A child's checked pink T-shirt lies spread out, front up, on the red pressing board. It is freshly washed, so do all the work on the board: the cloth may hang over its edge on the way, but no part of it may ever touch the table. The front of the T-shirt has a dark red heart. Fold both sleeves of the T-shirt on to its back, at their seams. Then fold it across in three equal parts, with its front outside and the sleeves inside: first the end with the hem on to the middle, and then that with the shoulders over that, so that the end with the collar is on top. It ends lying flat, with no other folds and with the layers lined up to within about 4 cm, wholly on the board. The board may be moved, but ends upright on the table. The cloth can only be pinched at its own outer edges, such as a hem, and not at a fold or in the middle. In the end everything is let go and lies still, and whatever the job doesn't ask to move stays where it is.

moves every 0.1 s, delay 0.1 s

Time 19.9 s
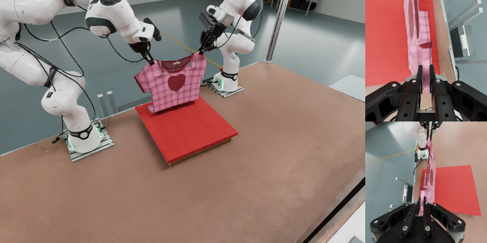C541 R463614488525585547552530420012e327560455 L523615520449586506464472589012e605555625

R517524472506495504490 L507519466508501505490
R518527470506496504490 L508523465508501505490
R519529469506496504490 L508525464509502505490
R519527471505496504490 L507524467509502505490
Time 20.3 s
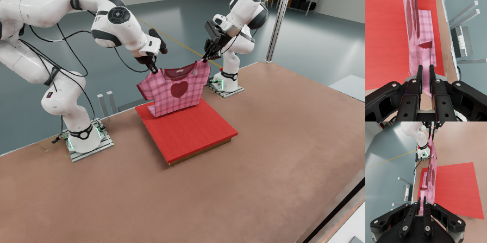C541 R467621479521582554553537424012e335556452 L527622511446583512466465588012e602552616

R519529470505496504490 L507526467509501504490
R520530470505496504490 L507528466510501504490
R521530470505497504490 L507528468509501504490
R522532470505497504490 L508531467509501504490
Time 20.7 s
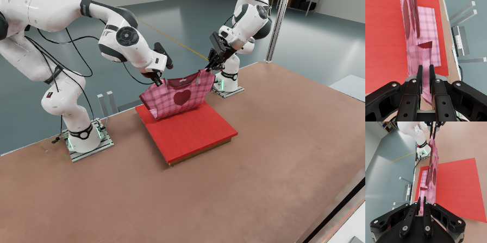C541 R471631471517578560552544427012e345552449 L532631502443580519469458585012e596549603

R523533469505497505490 L508533466509500504490
R523534470505497505490 L508533466509500504490
R523534469506498505490 L508534465510499504490
R522534469506497506490 L508535464510499504490
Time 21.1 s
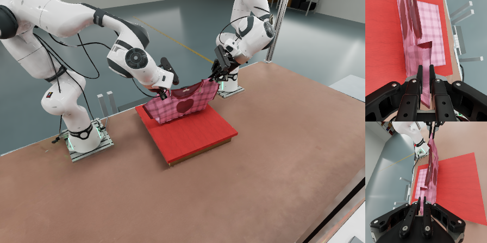C541 R476641463514576564550550430012e357549446 L536641494441577525471451582012e589549590

R521533470506497506490 L508535464509499503490
R522533470507497506490 L509536462509499503490
R523533470507497506490 L510536461509498503490
R522531472506497505490 L509533463509498503490
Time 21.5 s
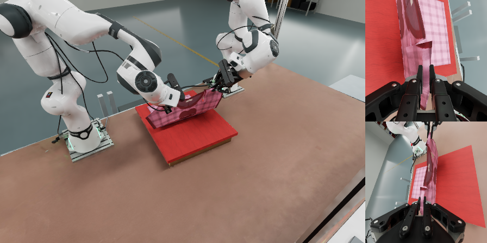C541 R480652455510572568547557433012e373549444 L539651487439573532472443578012e581552575

R523532471506498506490 L510534463509498503490
R523533471506498506490 L509535462509498502490
R521528475505498505490 L507531466508498502490
R521529474505498505490 L507532465508498502490
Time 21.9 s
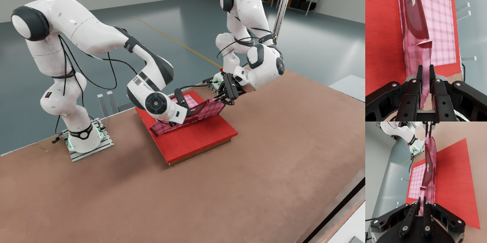C541 R485662448507569572543563435012e388551441 L543661478438570537472437572012e576559560

R521531473506498506490 L506534465508498502490
R518524478505498504490 L504528470506498503490
R518527477505498504490 L503530470506497503490
R519529476504498505490 L503532469506497502490
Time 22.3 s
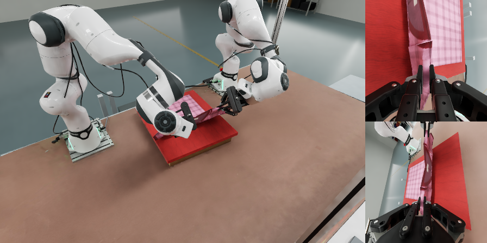C541 R489670441504567574538568437012e401556438 L547670471439568541471433568012e573568548

R519531476504499505490 L504534468507496502490
R520533476504500505490 L504535467507496501490
R519533477503500505490 L503535469507495500490
R518532479503500505490 L501534470507494500490
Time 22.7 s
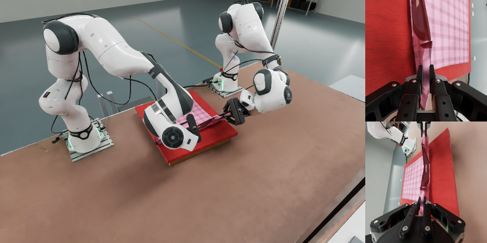C541 R493679435502566575533571438012e412562435 L550679464439566543470430565012e573577538

R517527483502500504490 L498530473506493499490
R516523486502500504490 L497526476506493499490
R513517489502500504490 L496520479505494500490
R512513491502501503490 L496516482505494500490
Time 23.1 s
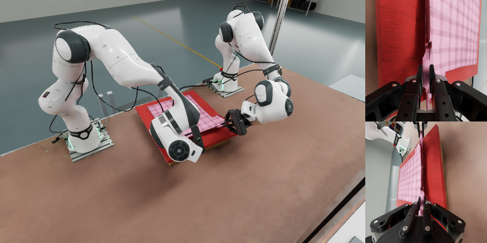C541 R497688429501566575529572437012e420569432 L552688459439567544466429561012e574586532

R510509494502501503490 L495511485504494501490
R508506495502501503490 L495509488504494501490
R506503497502500503490 L494506490503495502490
R505501499502500502490 L493504492503495502490
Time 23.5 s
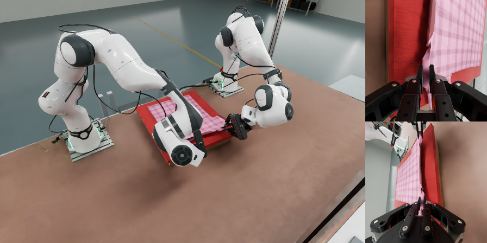C541 R499691428500566575528572436012e423572431 L553691456440567544464429560012e574589529

R504500500502500502520 L493503493503495503520
R503500500503500502520 L493502494503495503520
R503500500503500502520 L493502494503495503520
R503500500502500501511 L493503494503495503510
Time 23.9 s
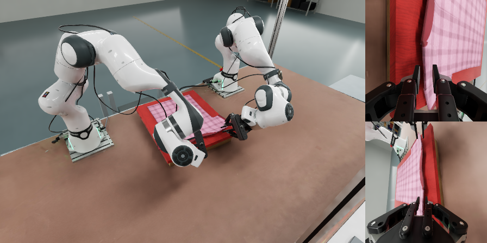C541 R499691428500566575527572437026e423572431 L553691456440567544464428559026e574590529

R504495497 L496497492502496502500
R505489494 L500491491
R504477491499501501506 L504479490501498499506
R504468488498503502506 L506468488501497498506
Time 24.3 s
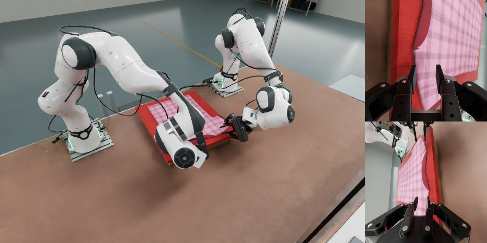C541 R501690427500565576526574438031e423573430 L552690454437565543463426557032e576591528

R495471493495508504508 L506472497502492494507
R485476498491512506500 L506478507503487490500
R476484505489516507500 L505486519503484488500
R468491512486518508500 L504491527503482485500
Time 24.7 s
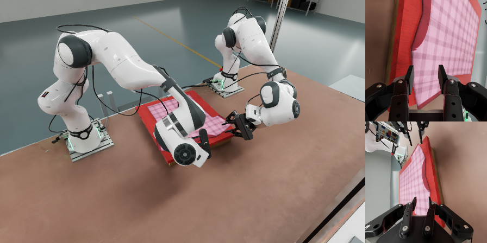C541 R504683424505566575517573434039e420570430 L553684451437566540455426551039e577589529

R462495517485519508500 L502495535503481484500
R459496519485520509500 L502496540503480483500
R457496519484520509505 L503496544503480482505
R456495518484520509505 L505496546503480482505
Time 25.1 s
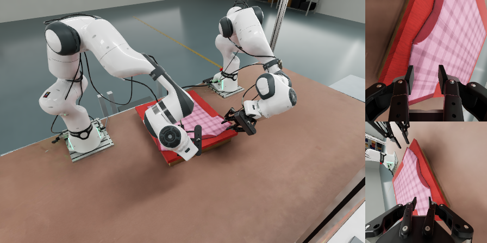C541 R499683427513575564495565424039e410561436 L554683455439573531436432536039e573579537

R457495517484520508506 L506496546504480482506
R457494516485520508500 L506496546504480482500
R458495516485520508500 L507496545503480483500
R459495516485520507500 L506496545503480483500
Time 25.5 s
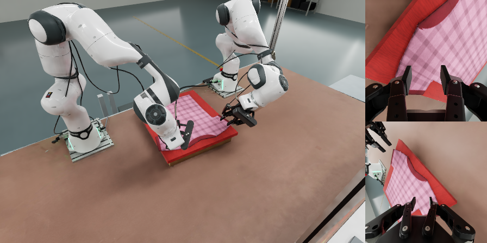C541 R492683430517585550470553420045e397554441 L554683462447582523420443517045e570568549

R461495517485520507500 L506496545503480483500
R461495517485520507500 L505495545503481483500
R463494517486519506505 L505495543502482484505
R465494516486518505505 L504495542502482485505
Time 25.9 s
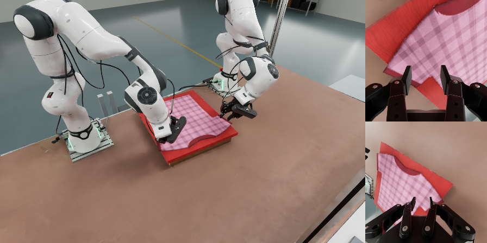C541 R484684434517593534447537424045e385550444 L556684471458589518409458495045e570560560

R466494514486518505506 L504495541502483486506
R468495512487516504500 L504495539502484487500
R472495508489513502500 L503495533500488490500
R475495505490510501500 L502495529500490492500
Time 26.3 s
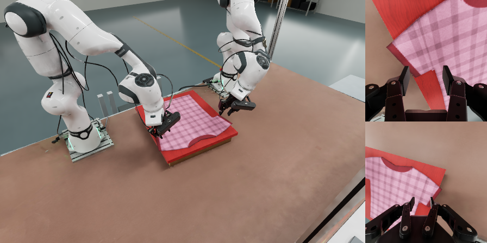C541 R477684439514597519429524433051e376549446 L557683479469594515407473476051e573555568

R478495502490508501500 L502496526499492493500
R480495501491507501500 L503496524499493494500
R482495502491506501500 L502496522499494494500
R483495502493505500500 L501496520498495495500
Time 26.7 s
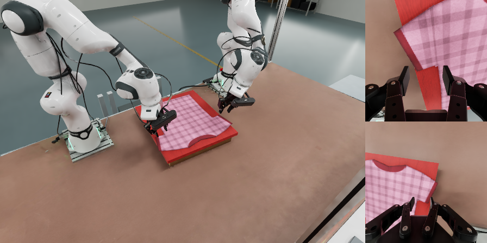C541 R473684441511599511421516441051e372548449 L557683483475596514408481465051e576553573

R483495502493504500500 L500496520498496495500
R482495501493504500500 L500496520498496495500
R483495500493502500500 L499496518498498497500
R485494499494500499500 L498495515
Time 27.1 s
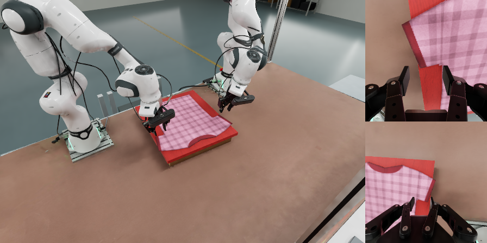C541 R472684442510599507416512447051e371548450 L558683486479597514410487458051e578552575

R487494498495498499500 L498496512497501500500
R488494497496498499500 L498496511497502500500
R488494497496497499500 L498496510497502500500
R488495497496497499500 L498496510497502500500
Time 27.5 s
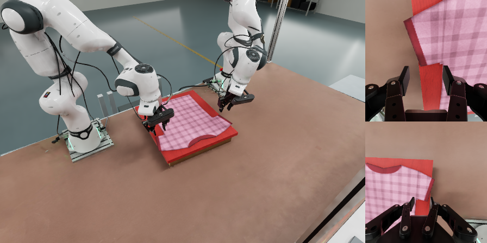C541 R471684442509599505415511448051e370548451 L558683487480597514411488457051e579552576

R490494498497497498500 L497496510497502500500
R493494499498498498500 L497495508
R497495500 L499495505
R500497500 L500496502
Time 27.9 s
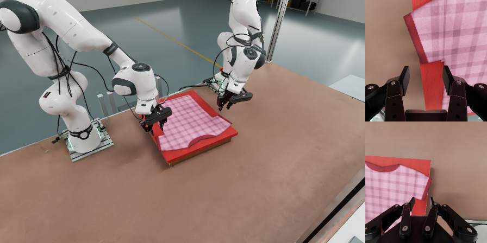C541 R468683441510599503417510446051e367548452 L557683489481597512410487459051e581551579

L502499499
R503502500 L502501497
R503503500 L501502497
R503503500 L500502497
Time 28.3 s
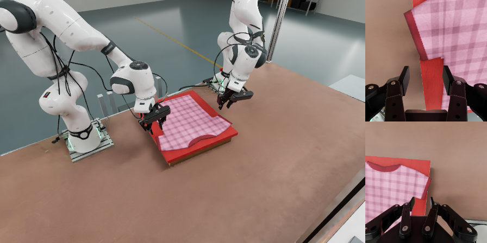C541 R467682441511599502417510445051e364548452 L558682490479597512410486459051e583551581

R503503500 L500502497
R503503500 L501502497
R503503500 L501502497
R503503500 L501502497
R503503500 L501502497
R503502500 L501502497
R504501500 L501502497
R503500500 L501502498
R503499500 L501502498
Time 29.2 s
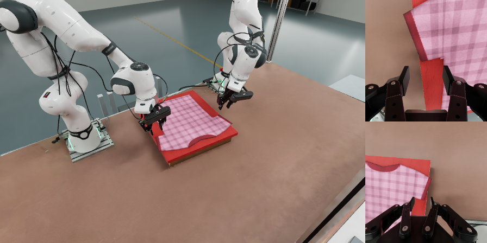C541 R468683441511599502417510445051e365548452 L558682489480597512410486459051e583551580

hold
hold
hold
L499499501
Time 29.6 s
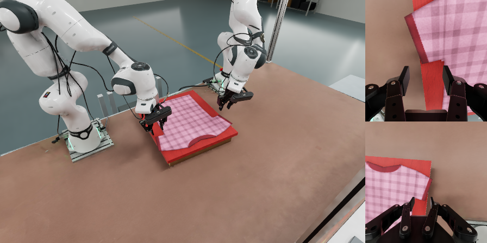C541 R468683441511599502417510445051e366548452 L558682489481597512410487459051e582551579

L499499502
L499499502
L499499502
L499499502
L499499502
L499499501
R498504500499504501500 L500503501501497499500
R498508499497507503500 L501508501502493497500
R497516498494513505500 L503516500503488493500
R497523497491517507500 L505523500504485490500
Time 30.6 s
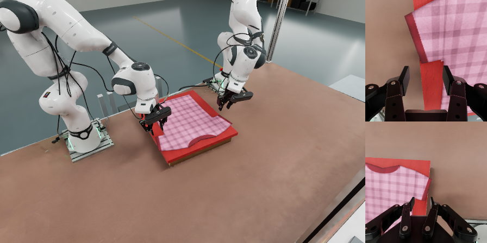C541 R468683441510600501415509448051e367548452 L558683489481597512411489456051e581551579

R498527496490520508500 L506529498504483487500
R500527496491519507500 L507530496503484486500
R502523497493516506500 L507526494502487488500
R503520497495512505500 L505521493501491490500
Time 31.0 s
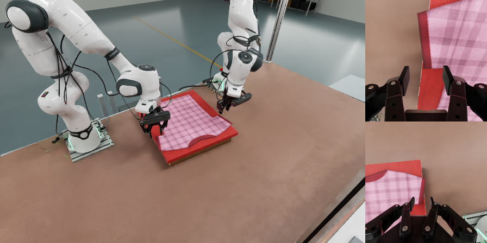C541 R466690440502599490407498464051e374548453 L558689490489598515419499441051e577552576

R503516497496508503500 L505517493500494493500
R502513497497506503500 L504514493500495494500
R502511498497505502500 L503513494500496495500
R502510499498504501500 L502512494500497497500
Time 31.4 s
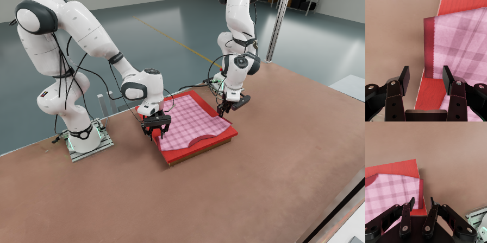C541 R467695440498599486404494473051e381549451 L559694490494599516424505436051e573554572

R502510499 L501513494499498498500
R502508499 L501511495
R502506499 L500509495
R502504500 L499506496
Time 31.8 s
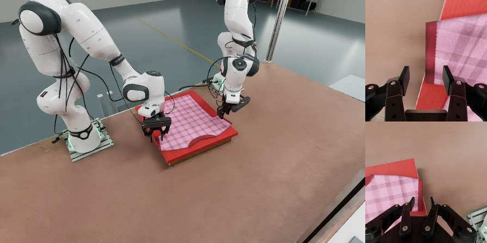C541 R466697440496599485404493475051e384549451 L560696489496599516424508435051e571555571

R503503500 L498505496
R503502500 L498504496
R503502500499500500475 L498504496499499500474
R502502500500500500475 L498504497499499500474
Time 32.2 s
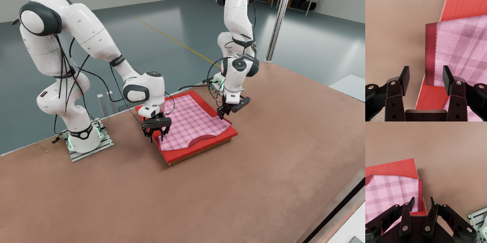C541 R467698439497599485403493475051e384550450 L560697489496599516424507435051e570555570

R501502500500500500460 L498504498500499500460
R501502500500500500465 L499502498500500500466
R500501500500500500474 L499501499500500500474
R500500500500500500487 L499500499500501500488
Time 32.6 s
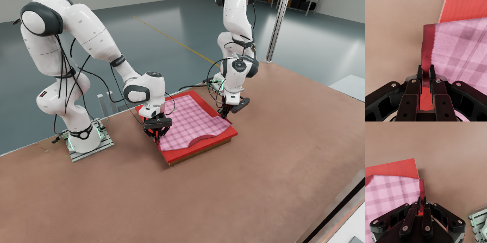C541 R467698439497599485403493475012e385550450 L560698489496599515425507434012e569556570

R500500500500500500488 L499499500500501500488
R500500500500500500488 L500499500500500500488
hold
hold
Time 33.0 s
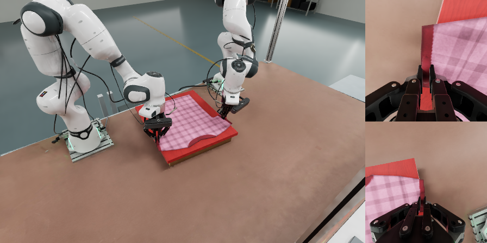C541 R467698440497599485403493475012e385550450 L559698488496599515425507434012e569556569

hold
R500493501498499500490
R501487501495498499490
R503472503490496499490
R503458504486494499490
R500458503487495499490
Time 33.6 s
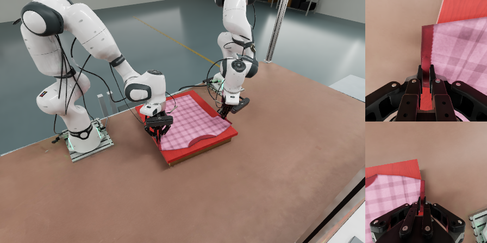C541 R468697440498598482404493473012e385550450 L559698488496599515425507434012e569556569

R504453505486494501490
R508452507485492504490
R508459506487493505490
R517464511488492508490
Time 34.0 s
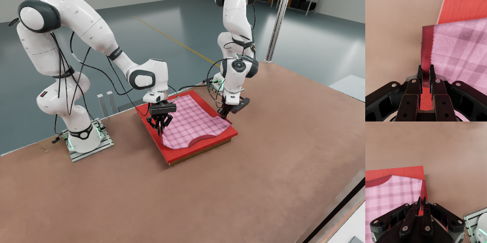C541 R472685442498595468406487467012e380549455 L560698488496599515425507434012e569556569

R523470514488491512490
R519479512491494511490
R526494517492493515490
R531506519493493518490
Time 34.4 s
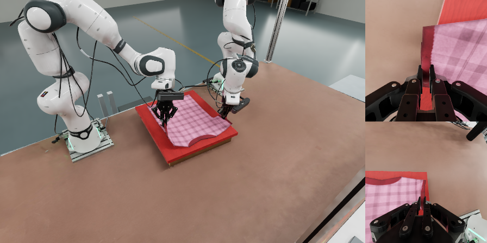C541 R478676446494590456411476462012e383550455 L560698488496599515425507434012e569556569

R530518519494493520490
R529527519496493519490
R522534515498494517490
R515535511499494516490
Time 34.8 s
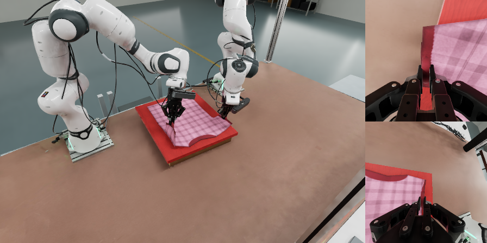C541 R486679450485585450419460457012e401555452 L560698488496599515425507434012e569556569

R508527507499495513490
R504517505499495510490
R501505503499496507490
R499499503500496505490
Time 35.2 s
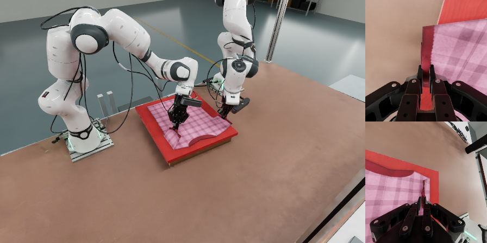C541 R490689452478583449424452455012e414562449 L560698488496599515425507434012e569556569

R496499502500496504490
R495499500500497504490
R495499500500497504520
R495500500500497504520
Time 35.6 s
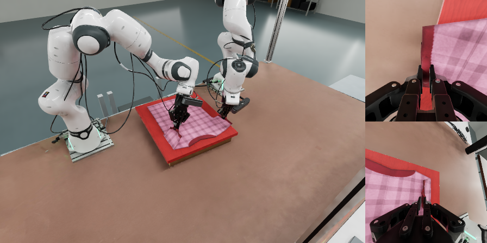C541 R491689453478583449425452455012e415563449 L560698488496599515425507434012e569556569

R495499500500498503520
R496499501500499503512
R497493501501500499500 L499494501498501499490
R498487501503500496500 L498489501497502498490
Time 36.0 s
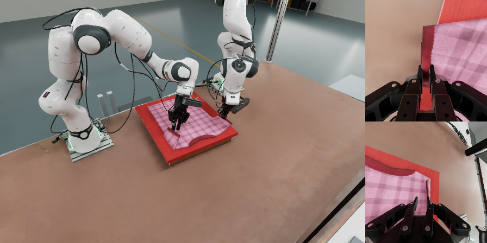C541 R490689452477582448428450453032e415563450 L560698488496599515425507434012e569556570

R497475502507501489505 L496475500494504494490
R496463503511501483505 L494461500490506491490
R484461504514503481510 L487452498490508489490
R471463504515505481505 L480448498491509489490
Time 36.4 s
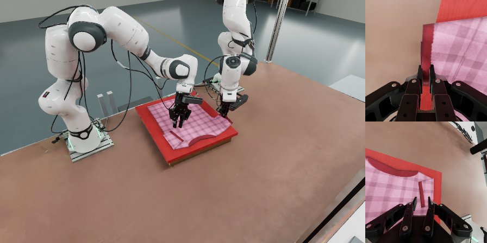C541 R492687454482586452425456451036e412561450 L560694487504599513424511436012e570555572

R470473501510505486505 L484461500494507493490
R461484506512507487506 L481466495498508491490
R456493513515509488505 L478469489501509487490
R465497510513507490505 L482476488501507488490
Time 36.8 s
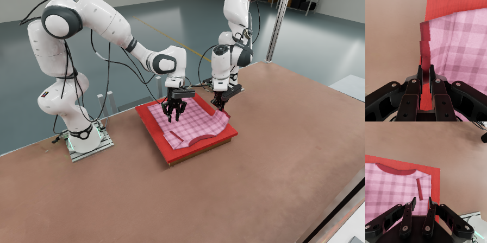C541 R488678456493593464418474450042e394552453 L554682487514599505420514442012e576551579

R463496508513508489506 L474483481502507485490
R461495509514508488506 L472493477504508482490
R462495512513503489506 L471505473507509480490
R463493513510497490500 L469515470508510479490
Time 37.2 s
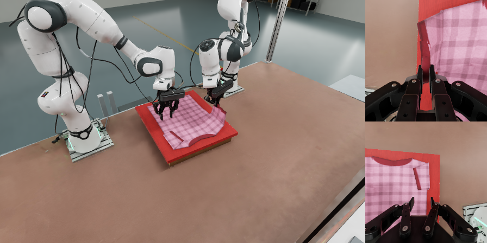C541 R477680463499598481413490453053e379549456 L546674486525596509418526449012e570553577

R469492514506490492500 L473526472508510482490
R474493515503486494500 L478533476508509486490
R479494515502484495500 L485535481509509490490
R481495515501483496500 L489533485509508493490
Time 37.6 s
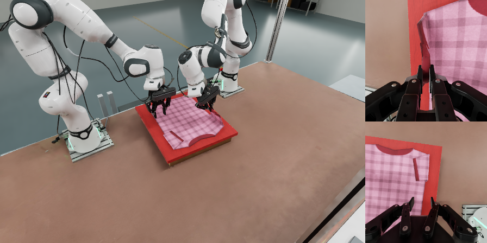C541 R469679469504599488418496442053e367549459 L539679481542590512421543457012e554561569

R483496514502483496500 L491526489508506496490
R483496514502483496500 L492521491507505499490
R485495510502486496500 L494514493506503500490
R487495507501490496500 L495510494505502502490
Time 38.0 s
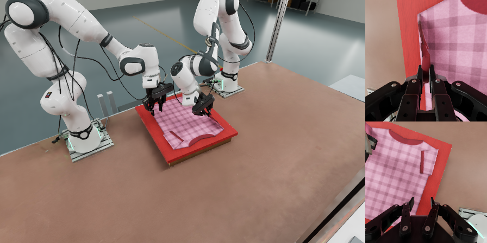C541 R465679475507599490431497427053e363549459 L537686479549586514422551464012e546567564

R491495502501495496500 L496507495504502502490
R495495498501498496500 L496507496504502502490
R497495496502500496500 L496508498504502502520
R497496496502501497500 L496508498504502502520
